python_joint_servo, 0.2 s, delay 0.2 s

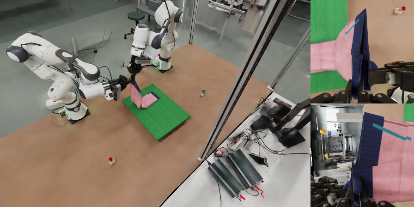R joints 39 -29 -9 -155 94 127 -34, 318 -137 394, 2 97 -26, -1 -26 -97, 14. L joints -10 14 -59 -100 8 129 -66, 306 -99 406, 8 -39 -92, -5 -92 39, 12. Camera 1136 -600 1219, -49 43 -76, 65 76 0
right.servo_j([0.679, -0.506, -0.161, -2.707, 1.639, 2.213, -0.587])
right.gripper.move(0.014)
left.servo_j([-0.178, 0.237, -1.023, -1.749, 0.134, 2.250, -1.157])
left.gripper.move(0.012)

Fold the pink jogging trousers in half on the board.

right.servo_j([0.655, -0.442, 0.008, -2.627, 1.337, 2.413, -0.272])
right.gripper.move(0.000)
left.servo_j([-0.091, 0.194, -1.060, -1.951, 0.021, 2.468, -1.059])
left.gripper.move(0.000)
